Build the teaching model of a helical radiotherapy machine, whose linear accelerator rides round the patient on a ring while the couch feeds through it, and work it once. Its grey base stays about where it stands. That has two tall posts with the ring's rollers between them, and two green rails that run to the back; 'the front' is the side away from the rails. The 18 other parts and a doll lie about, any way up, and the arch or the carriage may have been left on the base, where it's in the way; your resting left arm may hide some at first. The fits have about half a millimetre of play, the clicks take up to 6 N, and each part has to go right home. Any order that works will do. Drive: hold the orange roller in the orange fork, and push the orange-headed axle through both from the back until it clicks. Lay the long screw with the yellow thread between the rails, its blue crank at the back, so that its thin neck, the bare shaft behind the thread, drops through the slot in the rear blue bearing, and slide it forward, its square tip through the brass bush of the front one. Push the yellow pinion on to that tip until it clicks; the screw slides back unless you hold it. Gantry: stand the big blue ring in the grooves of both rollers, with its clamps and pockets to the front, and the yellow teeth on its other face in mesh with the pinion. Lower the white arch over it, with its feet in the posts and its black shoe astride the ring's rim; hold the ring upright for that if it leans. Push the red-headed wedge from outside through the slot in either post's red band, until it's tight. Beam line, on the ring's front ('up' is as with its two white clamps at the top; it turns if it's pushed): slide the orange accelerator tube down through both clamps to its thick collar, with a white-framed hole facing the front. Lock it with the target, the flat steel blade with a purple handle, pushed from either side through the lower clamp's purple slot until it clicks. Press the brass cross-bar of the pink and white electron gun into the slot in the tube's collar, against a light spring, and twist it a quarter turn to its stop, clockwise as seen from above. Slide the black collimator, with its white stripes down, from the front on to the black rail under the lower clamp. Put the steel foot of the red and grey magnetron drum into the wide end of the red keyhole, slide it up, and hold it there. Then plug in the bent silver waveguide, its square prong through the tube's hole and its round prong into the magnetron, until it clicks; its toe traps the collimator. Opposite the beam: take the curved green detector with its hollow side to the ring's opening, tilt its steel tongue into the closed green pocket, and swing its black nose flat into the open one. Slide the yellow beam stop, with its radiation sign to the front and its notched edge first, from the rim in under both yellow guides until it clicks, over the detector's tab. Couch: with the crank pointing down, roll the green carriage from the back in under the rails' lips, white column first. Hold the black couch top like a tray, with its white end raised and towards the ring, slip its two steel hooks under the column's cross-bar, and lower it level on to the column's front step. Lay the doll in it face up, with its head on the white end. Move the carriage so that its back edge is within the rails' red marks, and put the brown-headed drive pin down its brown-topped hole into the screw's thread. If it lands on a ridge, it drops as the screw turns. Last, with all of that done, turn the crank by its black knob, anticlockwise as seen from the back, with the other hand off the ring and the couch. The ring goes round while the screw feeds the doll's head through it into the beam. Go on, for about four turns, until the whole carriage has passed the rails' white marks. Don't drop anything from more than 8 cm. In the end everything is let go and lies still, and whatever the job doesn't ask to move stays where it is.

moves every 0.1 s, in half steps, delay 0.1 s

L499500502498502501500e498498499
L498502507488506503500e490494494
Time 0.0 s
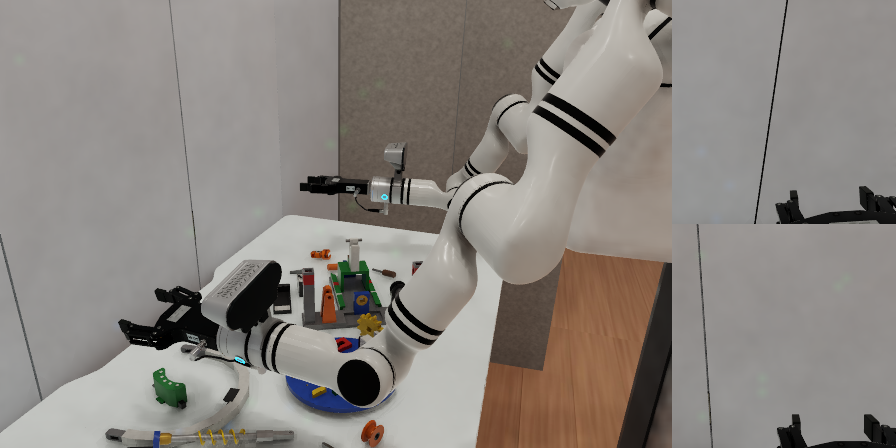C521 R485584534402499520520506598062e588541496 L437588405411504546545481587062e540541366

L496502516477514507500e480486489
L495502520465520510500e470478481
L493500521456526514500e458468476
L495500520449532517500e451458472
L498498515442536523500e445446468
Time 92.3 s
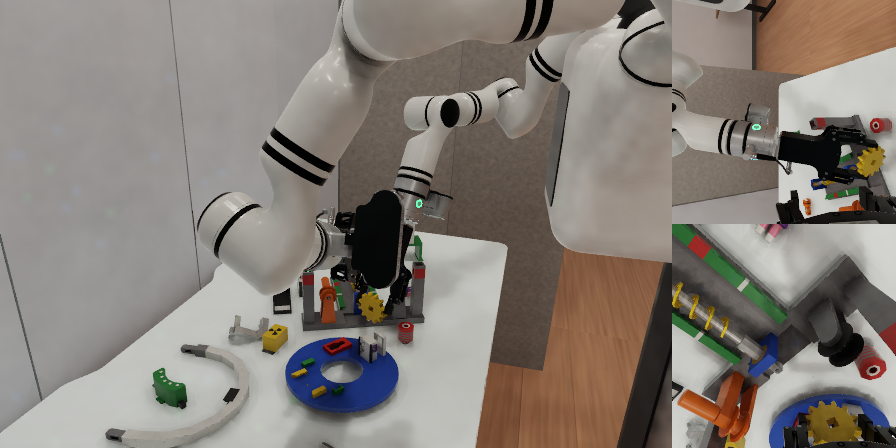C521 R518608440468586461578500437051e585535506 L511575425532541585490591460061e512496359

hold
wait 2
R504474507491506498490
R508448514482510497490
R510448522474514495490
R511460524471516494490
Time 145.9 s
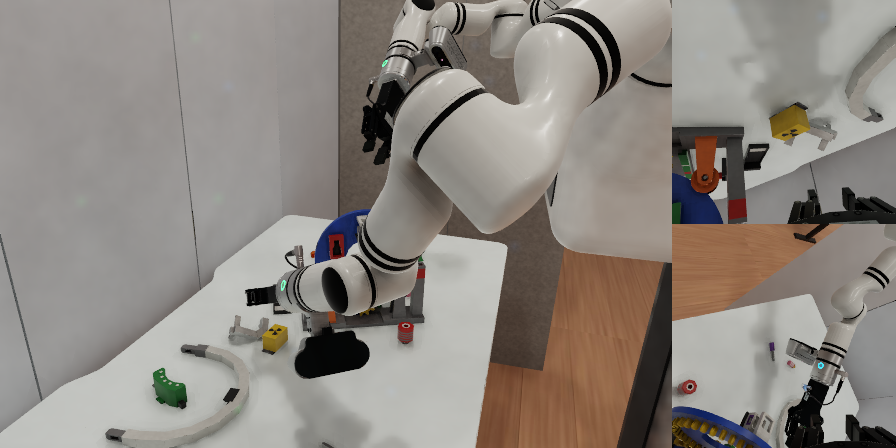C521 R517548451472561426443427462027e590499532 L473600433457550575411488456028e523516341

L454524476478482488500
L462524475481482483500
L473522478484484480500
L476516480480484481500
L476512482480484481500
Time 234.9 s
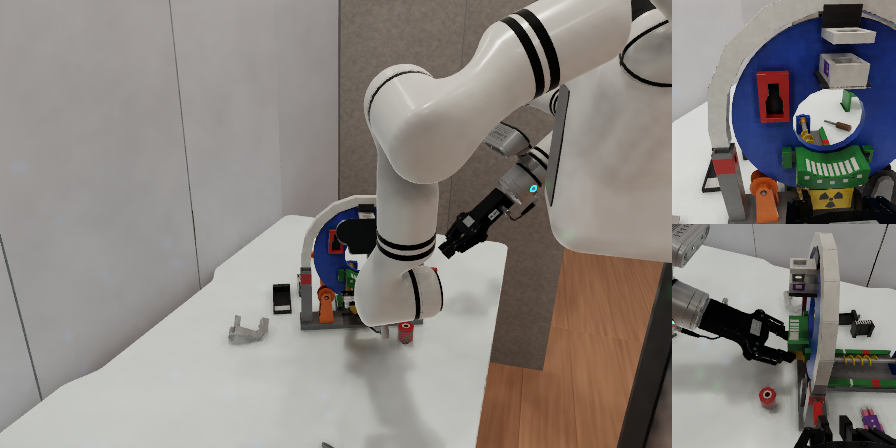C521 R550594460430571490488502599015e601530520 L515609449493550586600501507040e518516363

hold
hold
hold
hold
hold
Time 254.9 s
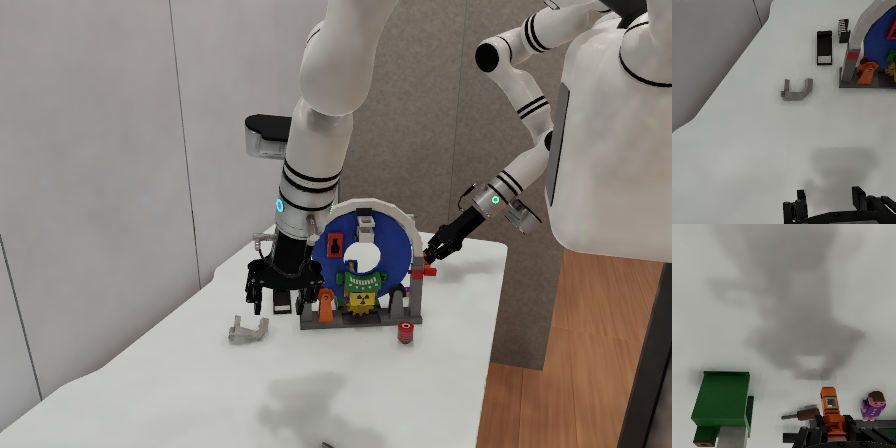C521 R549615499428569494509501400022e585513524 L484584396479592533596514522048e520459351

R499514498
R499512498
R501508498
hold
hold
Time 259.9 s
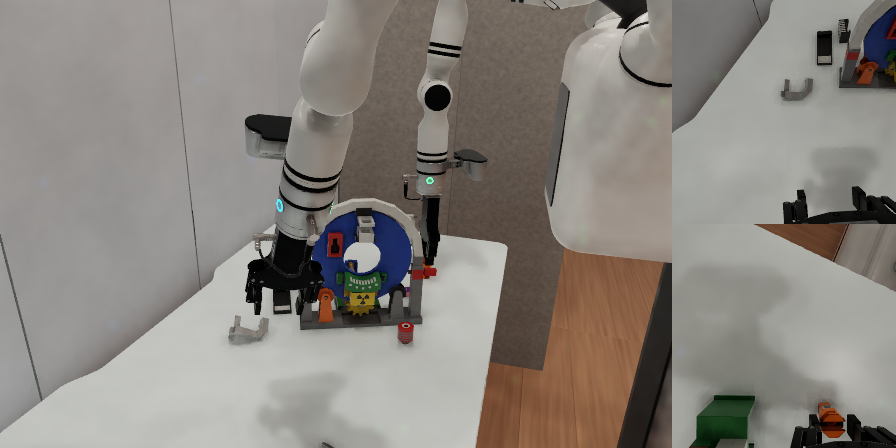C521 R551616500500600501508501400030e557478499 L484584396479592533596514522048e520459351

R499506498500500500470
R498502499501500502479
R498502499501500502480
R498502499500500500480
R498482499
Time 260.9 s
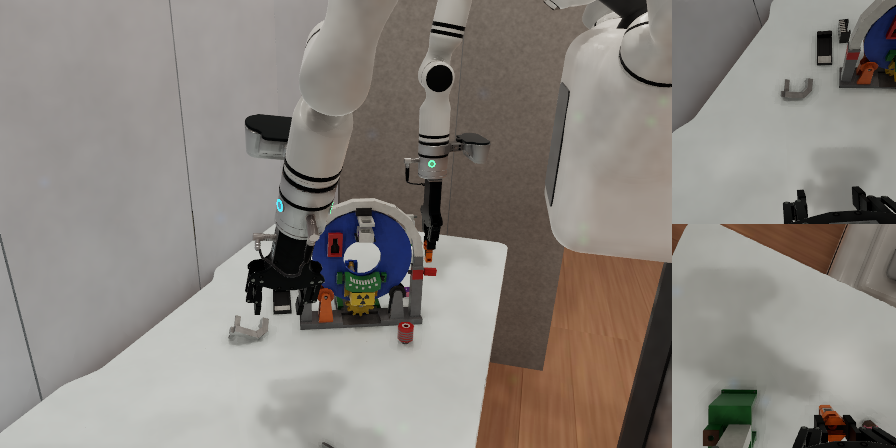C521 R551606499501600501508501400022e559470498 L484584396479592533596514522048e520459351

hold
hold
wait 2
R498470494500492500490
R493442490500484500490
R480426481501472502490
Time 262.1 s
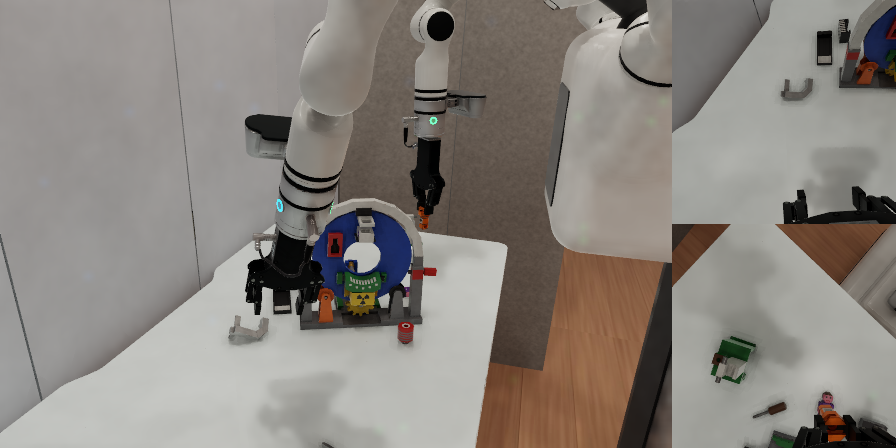C521 R546584491500600500542500409022e567452495 L484584396479592533596514522048e520459351

R461438457501462504490
R460442455501464504490
R460444453502464501490
R458446454502464501490
R461452451501462502490
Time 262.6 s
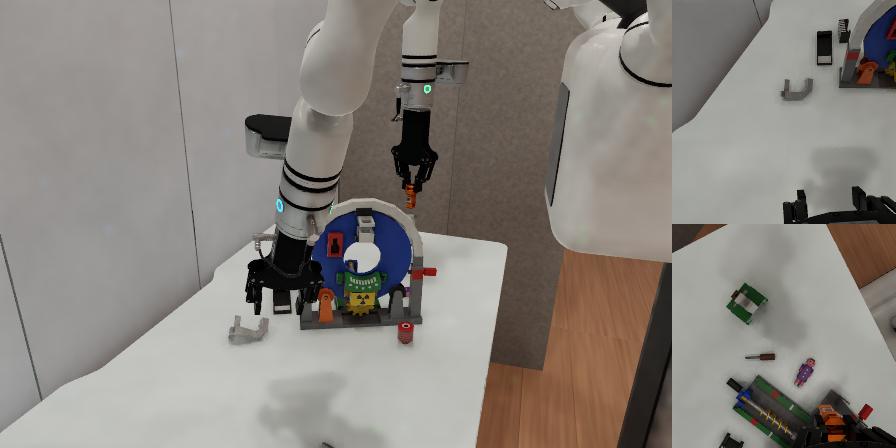C521 R537569479499600500569501428021e570446490 L484584396479592533596514522048e520459351

R463456450501462502490
R461462451502464501490
R461464451502464499490
R464470452502464499490
R466476452500464500490
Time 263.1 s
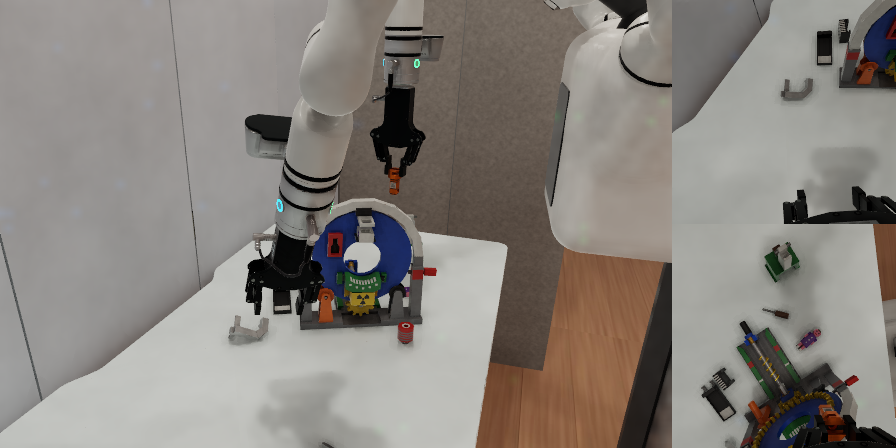C521 R527559466498600500590502456021e568446485 L484584396479592533596514522048e520459351

R468484453501464502490
R467488455502464501490
R469498457502462499490
R472504460502466499490
R486508479502480499490
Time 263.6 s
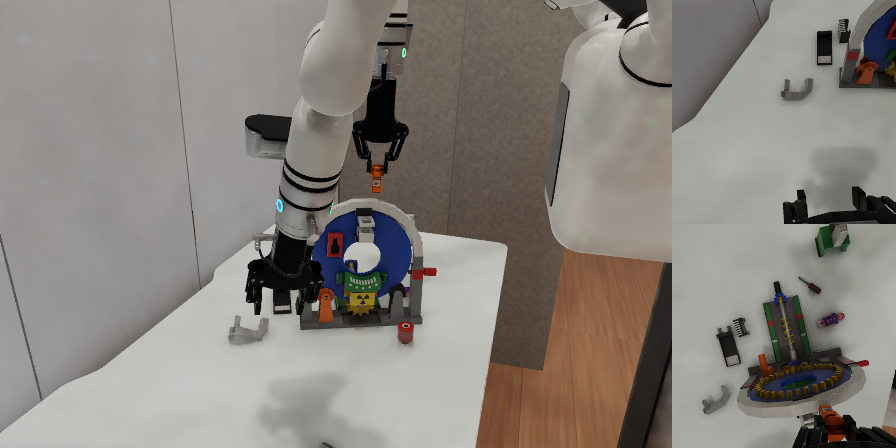C521 R518555453497600500600503491021e563451478 L484584396479592533596514522048e520459351

R489514484500484500490
R489520484500480500490
R489520484500482500490
R492516488500486500490
R493514491500494500490
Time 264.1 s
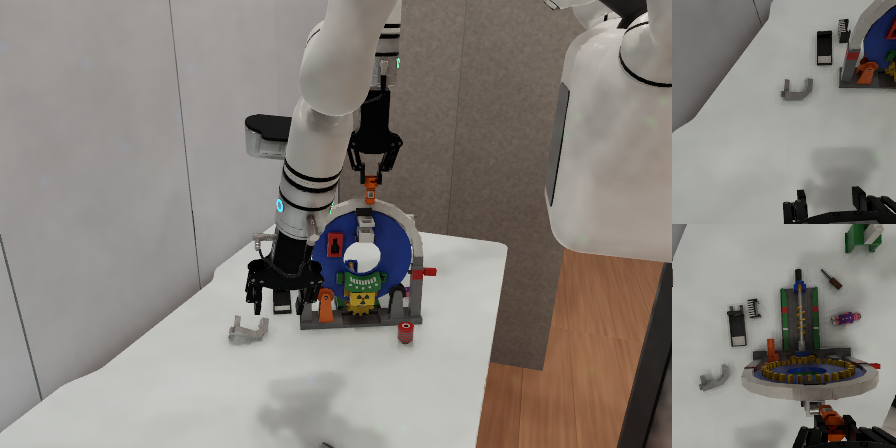C521 R516559450497600501600503506021e560455475 L484584396479592533596514522048e520459351

R494516493
R495516495
R497516497
R495516497
R498512499
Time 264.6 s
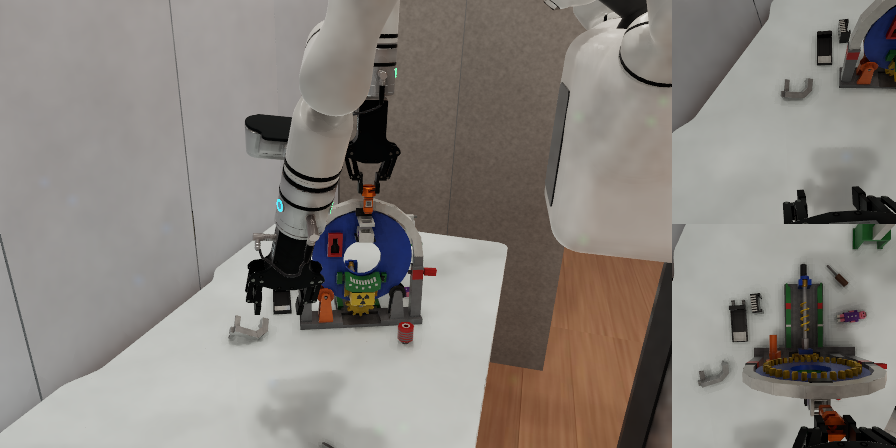C521 R516562449497600501600503507021e559457474 L484584396479592533596514522048e520459351

R498506501
hold
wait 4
R499504498502498501490
R499510496504498501490
R500510494
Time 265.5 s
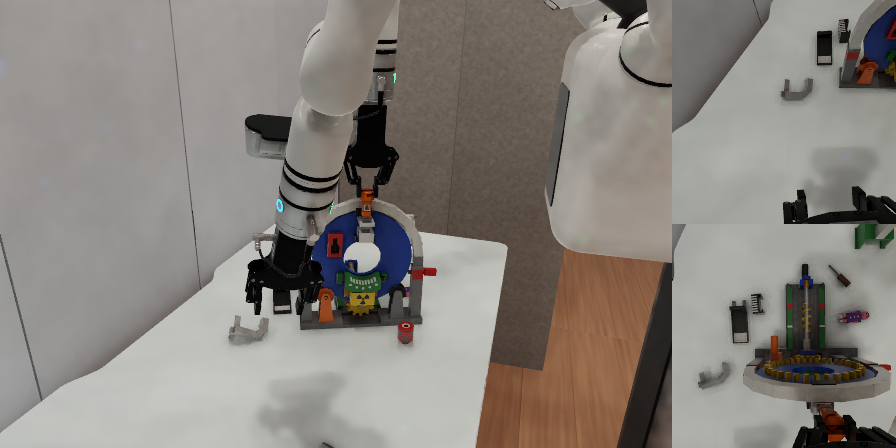C521 R515564449497600502600503507021e559458473 L484584396479592533596514522048e520459351

R501508496
R500506500
R500508500
R500506500
hold
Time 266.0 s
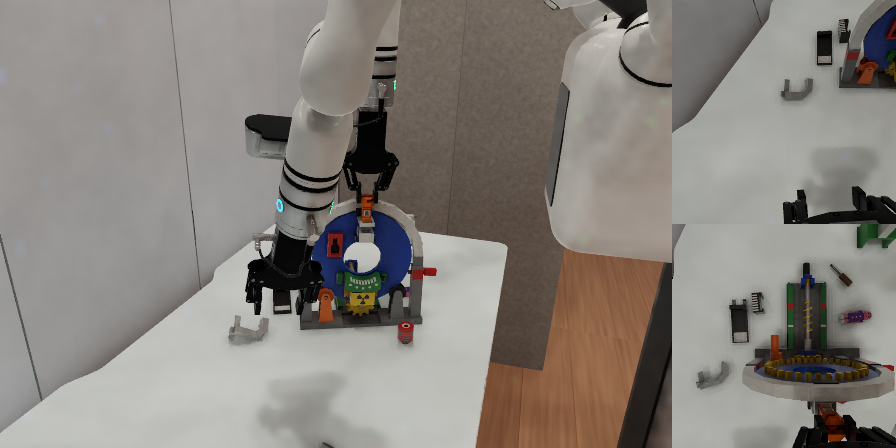C521 R515566448497600502600503507021e558459472 L484584396479592533596514522048e520459351

hold
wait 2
R500506500
R501514502
R501520502
R501520502
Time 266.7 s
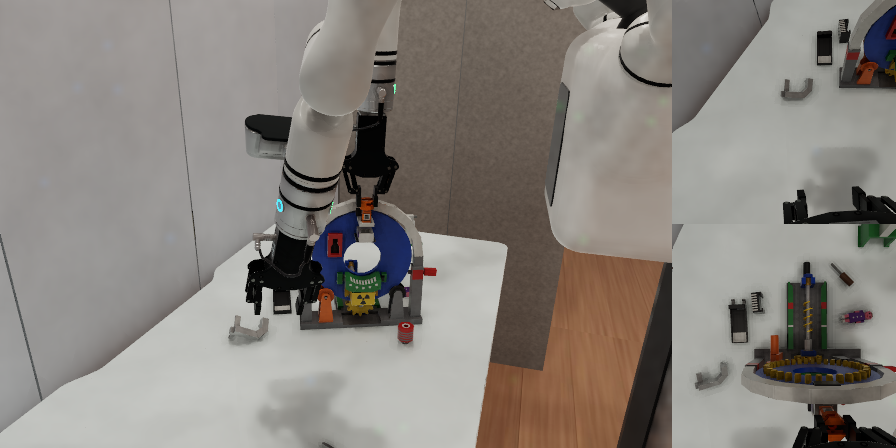C521 R515567448497600502600503507021e558460472 L484584396479592533596514522048e520459351

R502514499
R502512499
R500514500
R501512502
R502512499
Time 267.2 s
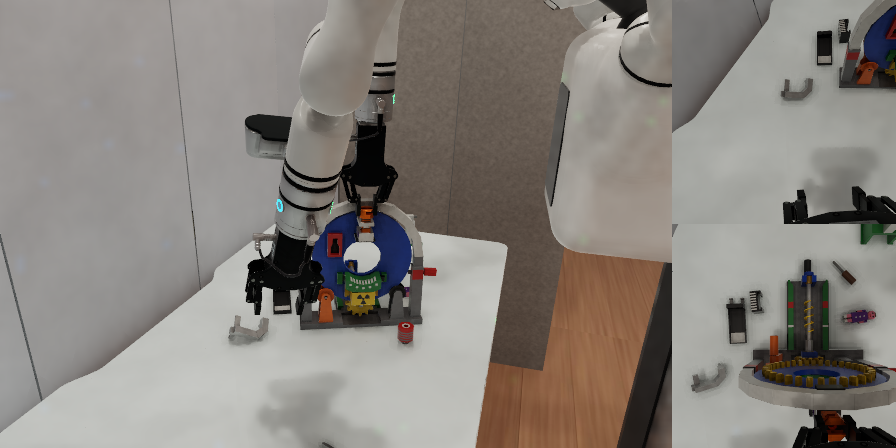C521 R515571449497600502600503508021e557462472 L484584396479592533596514522048e520459351

R500512500
R500508500
hold
hold
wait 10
L506486492496494495471
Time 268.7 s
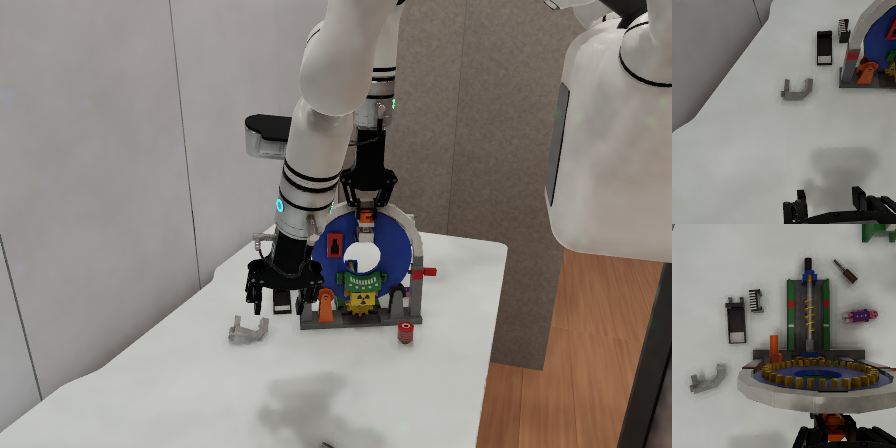C521 R515572448497600502600503507021e556462471 L484584396479592533596514522048e520458352

L514472484493488490471
L520484484492482486481
L524508483491476482500
L535536476488474480500
L539546475486476481500
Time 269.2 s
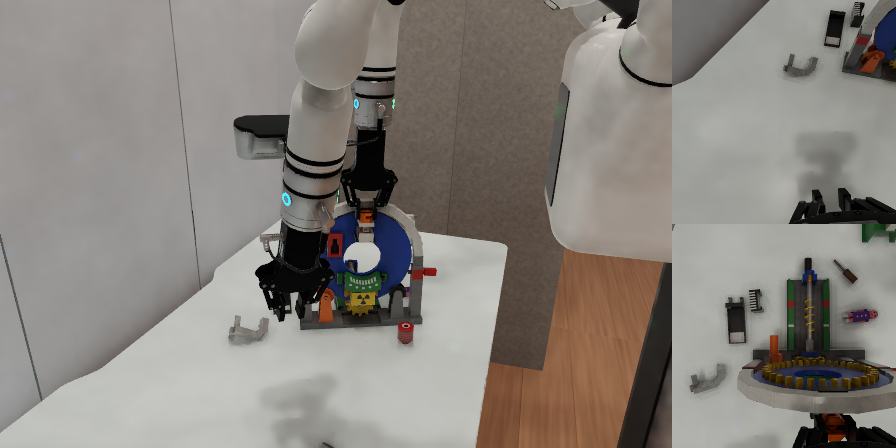C521 R515572448497600502600503507021e556462471 L490584389487597522591503541020e520455359

L541554470484476482500
L539556470485478483500
L529540484490486488500
L530542481490484488500e490530544
L532552472486478487500
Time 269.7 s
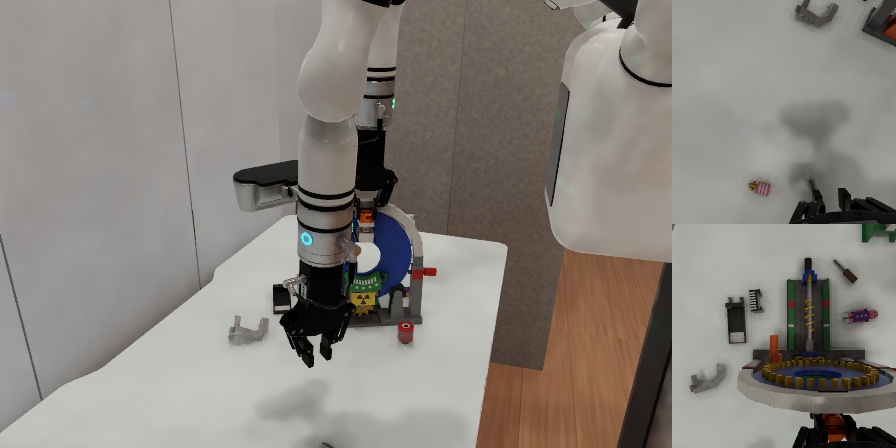C521 R515572448497600502600503507021e556462471 L497595383495599510583498556020e517461369

L530544481489484489500
L527544486489486491500
L525546478487482491500
L530546481489484489500
L523540487492488492500
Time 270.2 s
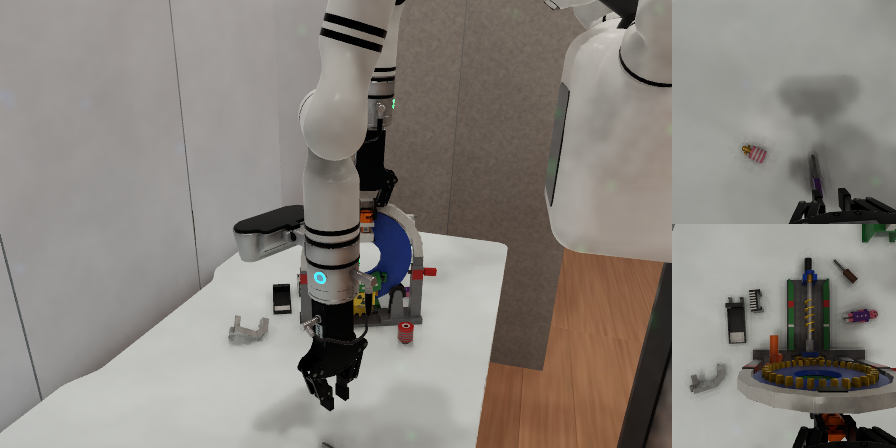C521 R515572448497600502600503507021e556462471 L503606377503600500572498570020e515470379

L516534489492492494500
L512528492493494496500
L509522495495494497500
L510516497497496497500
L507516496
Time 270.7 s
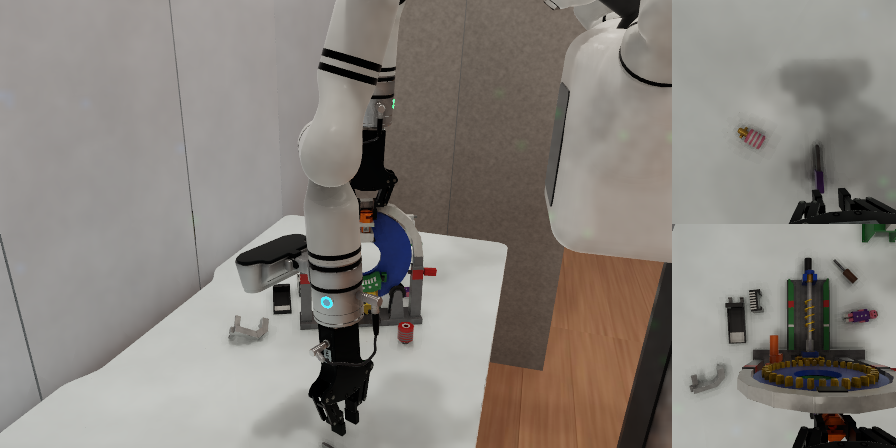C521 R515572448497600502600503507021e556462471 L506613375507600494566500575020e514478384

L505516496
L505516496
L504516499
L502512501e501514510
L502506501e503508512
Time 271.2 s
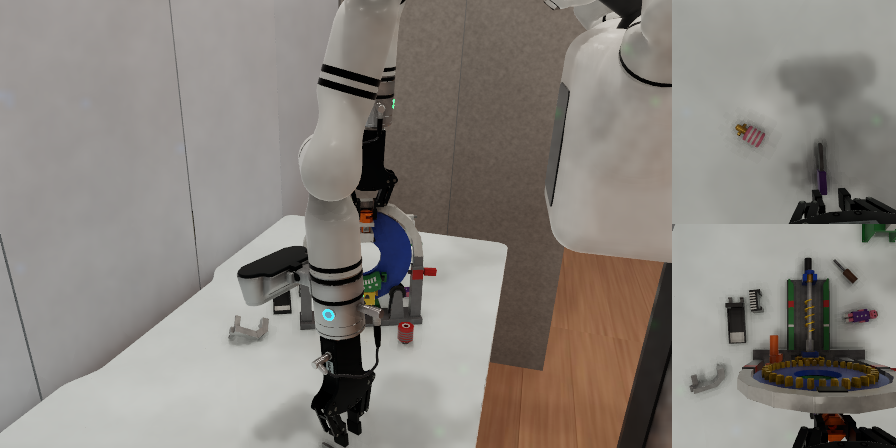C521 R515572448497600502600503507021e556463471 L506616374507600494566499575020e514481384

hold
hold
hold
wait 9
L503518497
L505538495
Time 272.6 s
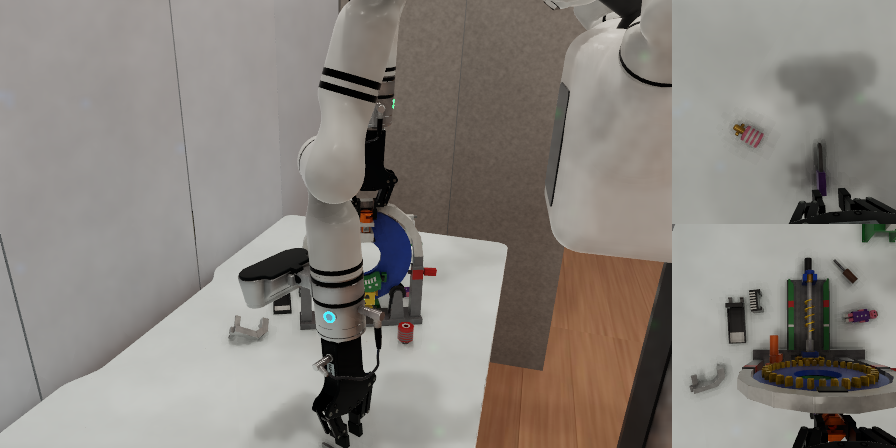C521 R515572448497600502600503507021e556463471 L506617375507600494566499575020e514482385

L510542493
L509538495
L505526496
L505516496
L504510499
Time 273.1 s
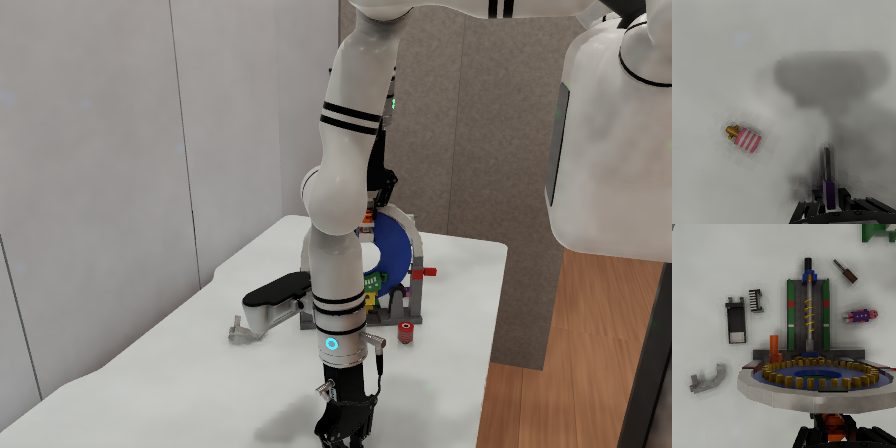C521 R515572448497600502600503507021e556463471 L507624374508600494566499575020e514489384

L502510499e502512508
L502508499500500500481
L504504501498500501480
L502500501500500500490
L501500502500500500493
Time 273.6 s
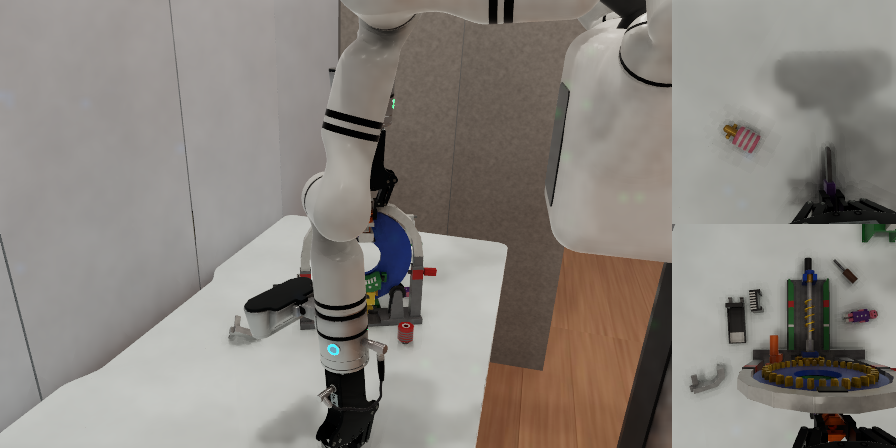C521 R515572448497600502600503507021e556463471 L508626374507600494566500575008e514491386

L500500500500500500493
L499500498500500500493
L500480500
L500460500
L496440501
L492428502
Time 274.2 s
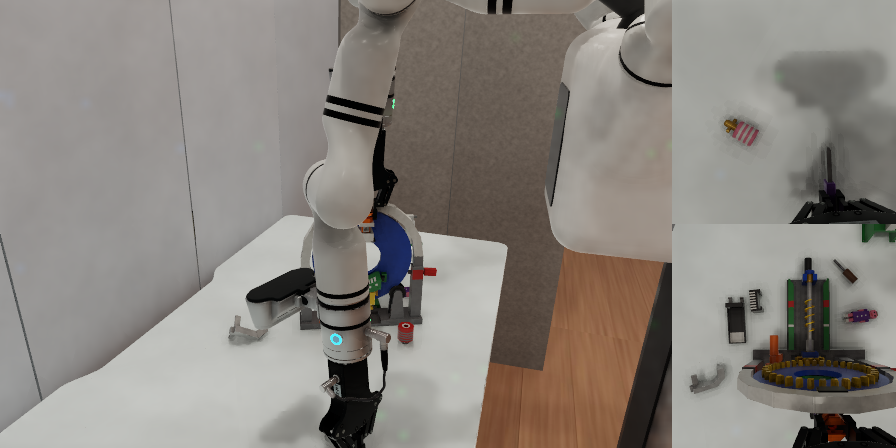C521 R515572448497600502600503507021e556463471 L509620373508599494566499575008e515486386

L492452500
L490482503
hold
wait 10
L503482510506496500493
L505462517515492500493
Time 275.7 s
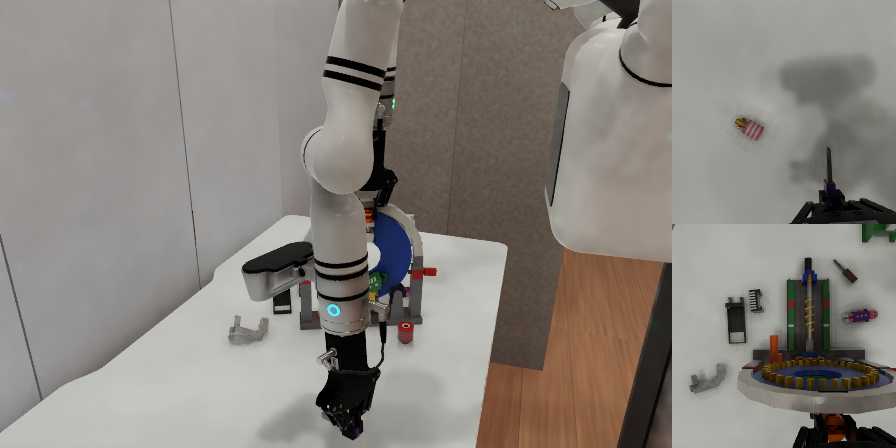C521 R515572448497600502600503507021e556463471 L508613374508600495566499575008e515478384

L506458529526484503493
L506464536532480503493
L512470536534476501493
L513472538534476501493
L518474543533476499493
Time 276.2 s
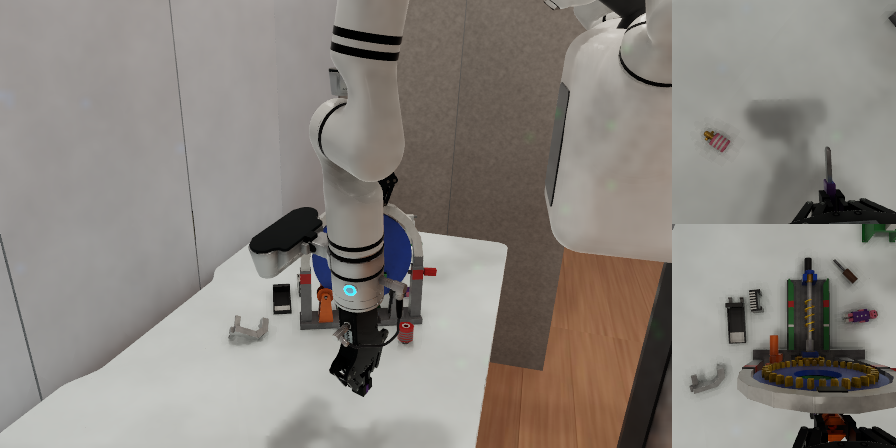C521 R515572448497600502600503507021e556463471 L511604385506598521558480579008e514471363

L522476540531476498493
L525478545532478495493
L528480546532478495493
L529484546531478493493
L535486544530478489493e531554427
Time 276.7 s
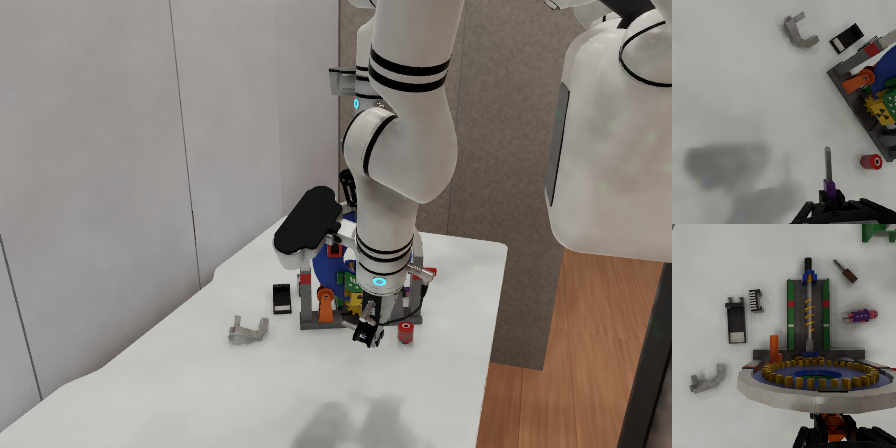C521 R515572448497600502600503507021e556463471 L517596403501585553544452576008e519477337

L525496522517486493493e518534462
L526494532518486491493
L528484555528484490493
L530492539523488492493
L531496535520488488493
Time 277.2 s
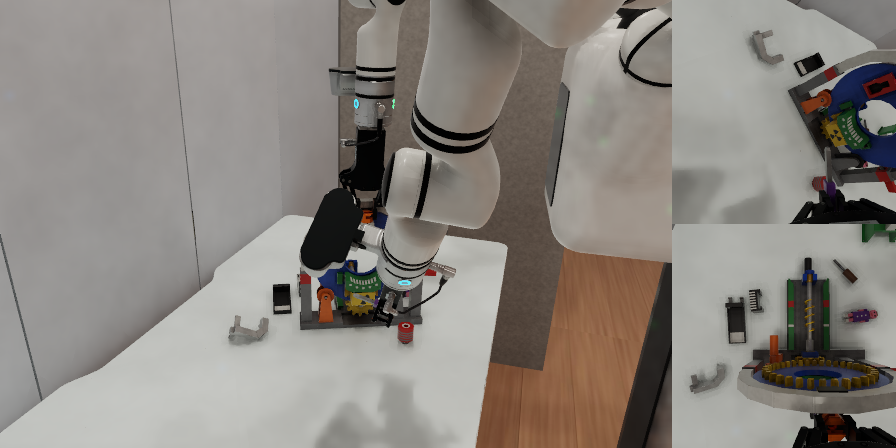C521 R515572448497600502600503507021e556463471 L521593412498573568535437569008e525487326

L530486554528488490493e524558481
L525488543523492492493
L525492543521490488493
L523482560529490492493
L523488545523492492493
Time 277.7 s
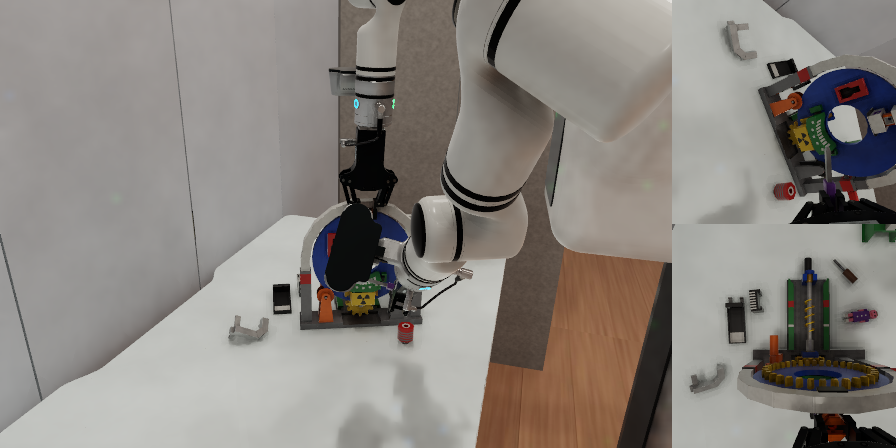C521 R515572448497600502600503507021e556463471 L527589425496556583526420555008e530500322

L525490543524492489493
L523482558530490489493
L530478569537490485493
L530478569537492485493
L524480564538494487493
